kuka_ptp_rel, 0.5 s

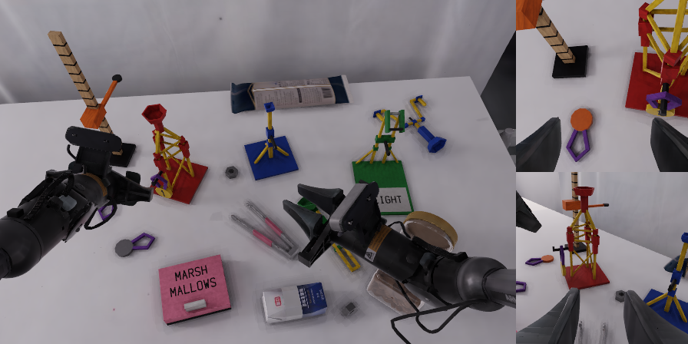R joints 29 95 -28 -28 -58 14, 326 -47 171, 66 74 -13, 74 -67 -1, 31. L joints -12 88 -50 35 13 -31, 405 259 147, 71 4 -70, -15 -97 -21, 59. Camera 3 5 707, 58 1 -82, -4 -100 -4

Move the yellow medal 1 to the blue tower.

R: GRIP(31.0)
L: PTP_REL {A1 5.42, A2 8.31, A3 4.45, A4 34.57, A5 -20.27, A6 -28.76}
L: GRIP(59.4)
